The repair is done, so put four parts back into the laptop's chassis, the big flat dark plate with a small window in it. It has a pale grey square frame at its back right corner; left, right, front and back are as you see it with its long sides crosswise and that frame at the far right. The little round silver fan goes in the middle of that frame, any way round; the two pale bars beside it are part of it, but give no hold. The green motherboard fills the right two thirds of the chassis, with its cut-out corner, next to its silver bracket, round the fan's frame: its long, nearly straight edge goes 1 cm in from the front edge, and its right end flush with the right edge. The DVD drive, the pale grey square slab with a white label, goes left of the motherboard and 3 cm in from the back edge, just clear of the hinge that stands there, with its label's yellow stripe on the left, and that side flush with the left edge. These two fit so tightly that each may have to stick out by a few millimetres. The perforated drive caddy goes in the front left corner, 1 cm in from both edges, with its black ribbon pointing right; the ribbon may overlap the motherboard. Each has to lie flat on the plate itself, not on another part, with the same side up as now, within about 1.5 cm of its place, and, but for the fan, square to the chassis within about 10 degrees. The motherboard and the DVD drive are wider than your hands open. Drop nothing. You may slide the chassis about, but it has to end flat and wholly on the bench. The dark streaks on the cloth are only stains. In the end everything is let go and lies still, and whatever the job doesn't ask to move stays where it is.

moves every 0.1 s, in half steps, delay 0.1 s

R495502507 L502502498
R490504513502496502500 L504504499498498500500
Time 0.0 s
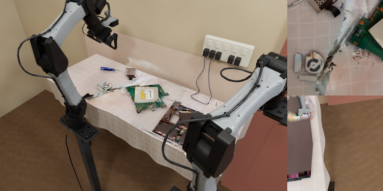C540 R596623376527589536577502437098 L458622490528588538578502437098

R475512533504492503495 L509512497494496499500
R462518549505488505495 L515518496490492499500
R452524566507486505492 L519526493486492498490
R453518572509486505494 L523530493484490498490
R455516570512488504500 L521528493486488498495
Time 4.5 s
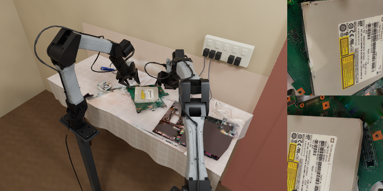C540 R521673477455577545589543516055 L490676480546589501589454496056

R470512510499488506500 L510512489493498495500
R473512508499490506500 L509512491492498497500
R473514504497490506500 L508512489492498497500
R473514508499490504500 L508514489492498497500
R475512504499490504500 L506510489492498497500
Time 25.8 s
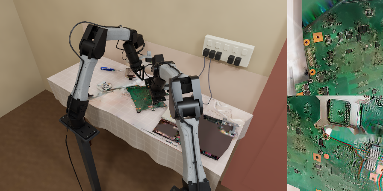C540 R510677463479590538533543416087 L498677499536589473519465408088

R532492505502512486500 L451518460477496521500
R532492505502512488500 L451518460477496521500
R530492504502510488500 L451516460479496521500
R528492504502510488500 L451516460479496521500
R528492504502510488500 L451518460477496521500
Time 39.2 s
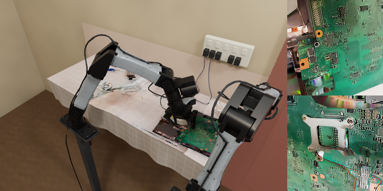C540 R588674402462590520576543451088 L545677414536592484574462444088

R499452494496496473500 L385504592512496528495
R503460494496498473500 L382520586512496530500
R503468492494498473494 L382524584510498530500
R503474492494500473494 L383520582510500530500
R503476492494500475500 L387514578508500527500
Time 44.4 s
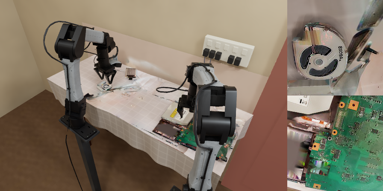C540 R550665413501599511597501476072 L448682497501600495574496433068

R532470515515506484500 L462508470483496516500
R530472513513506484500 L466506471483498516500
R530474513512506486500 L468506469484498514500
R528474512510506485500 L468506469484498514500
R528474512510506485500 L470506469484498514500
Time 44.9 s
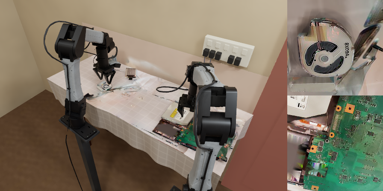C540 R551665413503599512597500475072 L447682497499600494574497433068

R528474512510506485500 L470506469484498514500
R528474512510506485500 L470506469484498514500
R528474512510506485500 L470506469484498514500
R528474512510506485500 L470506471484498514500
R525476512512506488500 L474504474486498510500
R519480511509504491500 L481500479491498509500
R511488508507502495500 L486498484493498505500
R507496505 L488498484493498505500
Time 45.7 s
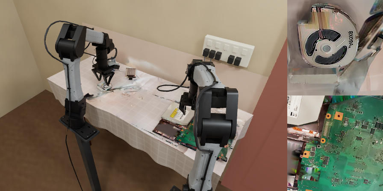C540 R553662414508598516596496474072 L444683495496599491575497434068

R507498505 L488498484493498505500
R506498503 L488500484493498505500
R506498503 L488500484493498505500
R506498503 L490498484493500503500
R506498503 L503502507504504499500
R506498503 L516506527515506494500
R506498503 L514524526513506494500
R504498503 L508540515509504495500
R504498503 L502540498
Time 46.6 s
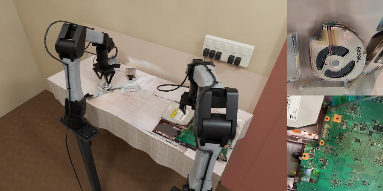C540 R553662414509598516596496474072 L446684500498600499574501432068

L499544490
L501540492
L499536490
L500534488
L498530488
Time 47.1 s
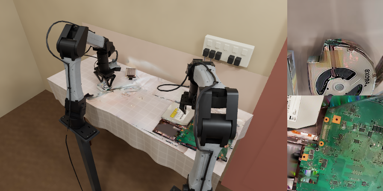C540 R554662414509598517596496473072 L446691501498600499573501432068

L498530486
L498524486
L498524484
L498522484
L497524481494500501500
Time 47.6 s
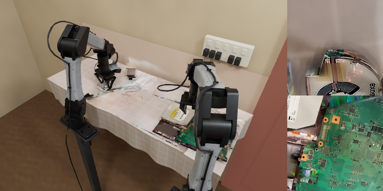C540 R554662415509598517596496473072 L446693501498600500573501432068

L497522479494500501500
L497520481494500501495
L497516481494500501495
L497514481494500501492
L495514481494500501492
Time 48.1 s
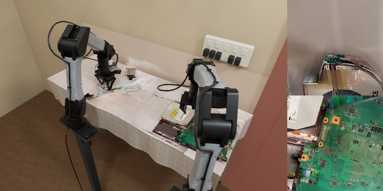C540 R554662415509598517596496473072 L446694501498600500573501432061

L495512479492500501492
L495512479492500501492
L497512479492500501492
L497512479492500501492
L497512479492500501492
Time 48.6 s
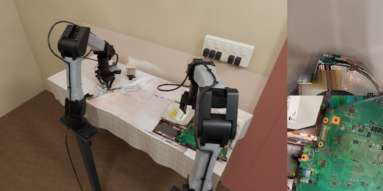C540 R554662415509598517596496473072 L446695501499600500573501432046

L495512479494500501492
L497510481494500501492
L495510481493500503492
L495510481493500503495
L494510483493500503495
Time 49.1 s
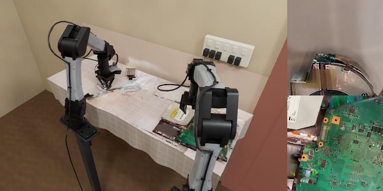C540 R554662415509598517596496473072 L446695501499600500573501432039

L494510483493500503506
L494510483493500503500
L494510483493500503500
L494510483493500503500
L494510483493500503500
L494510483493500503500
L494510483493500503500
L494510483493500503500
L494500483493500503500
L494492483493500503500
L494468483493500503500
L494444483494500501500
L503438480
L514434490
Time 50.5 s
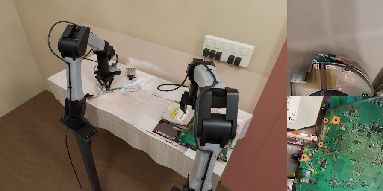C540 R554662415509598517596496473072 L445693497497600494573498432039

L533442481509500497500
L549450469509498497500
L563458457509496497500
L565466447507494497500
L559472446505492497500
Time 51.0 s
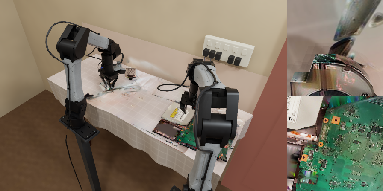C540 R554662415509598517596496473072 L456688489496600495570499429039

L559472446507490497500
L561472446507488495500
L560472448507488495500
L562474449507488495500
L565476447505486495500
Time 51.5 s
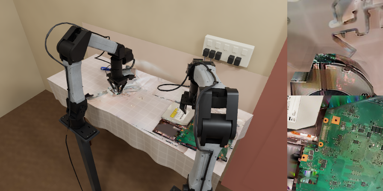C540 R554662415509598517596496473072 L467687479495600496570501428039

L563476447505488495500
L563478447505488493500
L565478447505486493500
L564478451505486493500
L570478452503488492500
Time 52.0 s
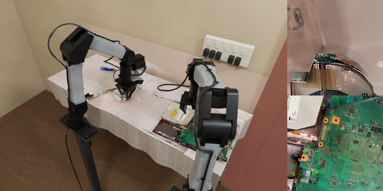C540 R554662415509598517596496473072 L480687465495600498570502429039

L576480455503488492500
L575484457503488492500
L574488452503488494500
L574488450503488492500
L576486453503488492500
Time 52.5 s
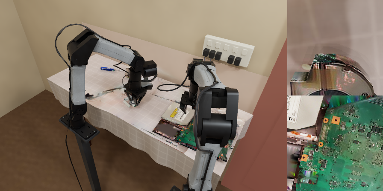C540 R554662415509598517596496473072 L492687455495600498570502429039

L573486456503488492500
L569488460503488492500
L551486473503488492500
L537488483501490494500
L534490491501490492500
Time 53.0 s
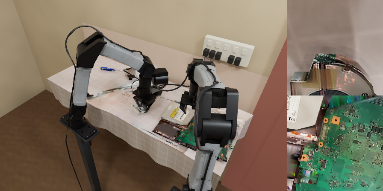C540 R554661415509598517596496473072 L501688446495600499572503430039

L529500496501492492500
L525508498503494492500
L522512499503496492500
L516516500503496494500
L512516502501498494500
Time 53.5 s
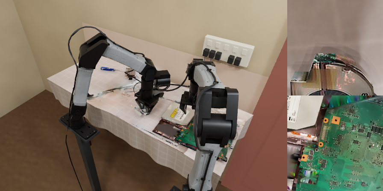C540 R554661415509598517596496473072 L504691446496600499573502432039

L510514503501498494500
L512512504501498494500
L512510504501498494500
L512512504
L510506501
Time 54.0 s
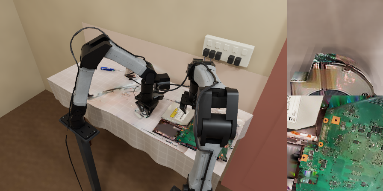C540 R554661415509598517596496473072 L503695446497600499574502432039

L510504501
L510504503
L510504503
L510504503
L510504501
L510504501
L510504503
L510504503
L510494501
L510486501
L510486503501498496514
L510486503501498496511
L510486503501498496506
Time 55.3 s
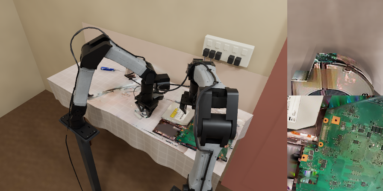C540 R554661415509598517596496473072 L503695446497600499574502432051

L510486501
L510486501
L510486503
L510482503
L510474501
R496502501 L512462502
R491502505 L510450501
R478504513 L506434511503496492500
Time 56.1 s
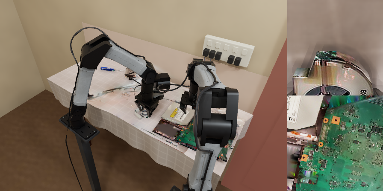C540 R554661415509598517596496473072 L504693446496600499574502432051

R466508521500500502500 L501420518505494493500
R445514532498498502500 L494412540510488487500
R432520536 L491410561515484484500
R449516527498500502500 L487430557512486488500
R456516522 L484448566516484488513
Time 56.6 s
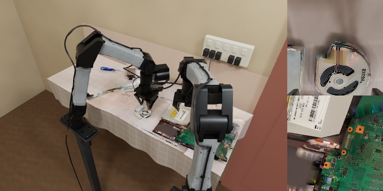C540 R544663421508598518597497477072 L503683452500600502578501437051

R461514520500504502500 L485458577518484487512
R456516526 L481462588523482483507
R445520528498500502500 L479464598525480481508
R445522530 L480468596527482482507
R449520529498500502500 L486470595527482482500
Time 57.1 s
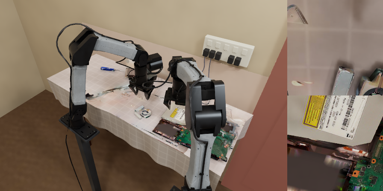C540 R536665426507598518597498477072 L498680466505599510585501448069

R450522525 L486470597529482482507
R450522525498500502500 L485470601531482482507
R450522525 L485470599531482484500
R448526525 L485470601533482485508
R448526525496502501500 L485470603535482485508
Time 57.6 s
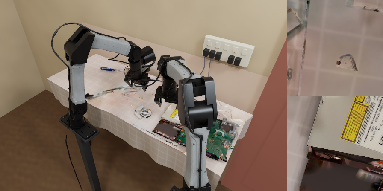C540 R526667432505598519598499479072 L493679482508597522592502460080

R450526523496502501500 L485472601535482485500
R448528521496500501500 L484472605535480485507
R449530517 L484472607535480485507
R449530517494500501500 L484474605534480487500
R447532516494500501500 L482482607534480491500
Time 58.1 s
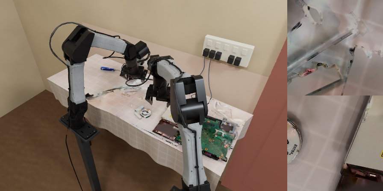C540 R517671439504598520598501480072 L488678499509593536596501473090

R449534515492500501500 L482488607533480493500
R450534513492500501500 L482496605533480495500
R454532507492500501500 L480496606533480495500
R463530503492500501500 L480494604533480495500
R470528498492500501500 L481492598531480495500
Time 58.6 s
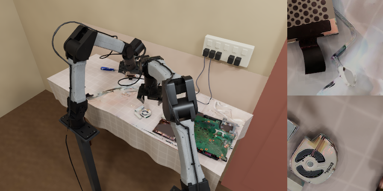C540 R507674445502598521598502482072 L483681517505586550599502487090

R477524494492502501500 L488488583529484496500
R479522491490502501500 L493482574527488496500
R481522489490500501500 L496478566525488496500
R483520489490500499500 L495476562525490496500
R486522486490500499500 L495474558523490495500
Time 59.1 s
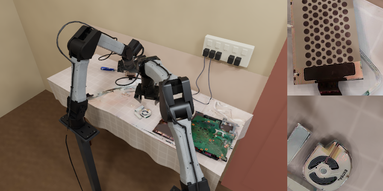C540 R505675447502598521598502481072 L481684524502583556600502493090

R488522486490500499500 L498472556523490495500
R488522484492500499500 L499472550521492497500
R490520486492500499500 L499474550519492497500
R490520486492500499500 L499470550519492497500
R492518487492500499500 L499470550519492497500
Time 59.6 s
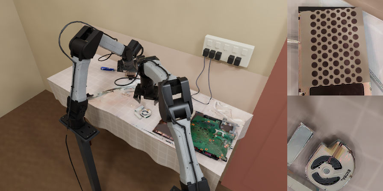C540 R505675447502598521598502481072 L480685529500580559600502497090

R492520487492500499500 L500470542519494497500
R492518487492500499500 L503470537517494496500
R492518487492500499500 L503470533517496496500
R492518487492500499500 L502472531514496498500
R492520487492500499500 L502472529515496496500
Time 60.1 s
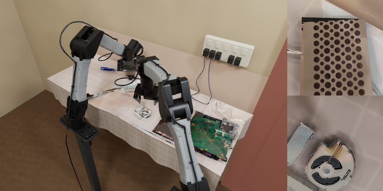C540 R505676447502598521598502481072 L480684530500579561600502498090

R492518487492500499500 L502474529512496498500
R492518487492500501500 L502474529512496498500
R494514489494500501500 L500474528512496498500
R494512489 L500474526512496498500
R494512489 L500472526512496498500
R494512489 L500472526512496498500
R496512489 L500472526512496498500
R494512489 L500472526512496498500
R494512489 L500472526512496498500
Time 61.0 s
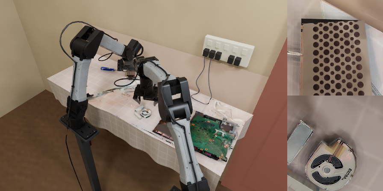C540 R504676446502598520598501481072 L480684531499579562600502498090

R494512489 L500474524512498498500
R494512489 L501482518510498498500
R496512489 L502490510506500499500
R495512491 L501492506
R497512491 L501494504
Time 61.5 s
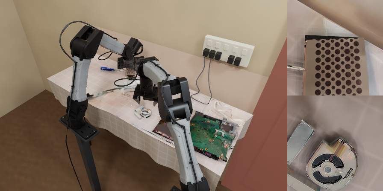C540 R504676446502598519598502481072 L480682534499576565600502499090

R497512491 L502494502
R497512491 L502494502
R497512491 L501494504
R497512491 L502496502
R499512492 L502496502
R499510492 L502496502
R501510492 L502496502
R501508492 L502496502
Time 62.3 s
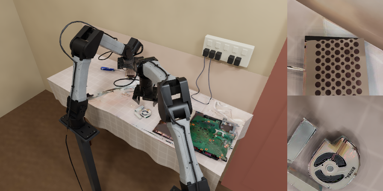C540 R504677446501598519598502481072 L480682534499576565600502499090

R501508494 L502496502
R501508494
R501508494
R501508494
R501506494
R501506494
R499522494496508497500 L500508498
R497538495496516497500 L500520498
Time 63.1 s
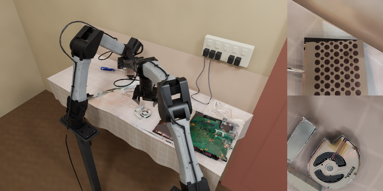C540 R503677446502598519598502481072 L480681534500575566600502499090

R497554495496514497500 L501538496
R500564498498510498500 L499558494
R503558505502506498500 L496572489
R502548510506504499500 L496570489
R502530516508502499500 L497546491
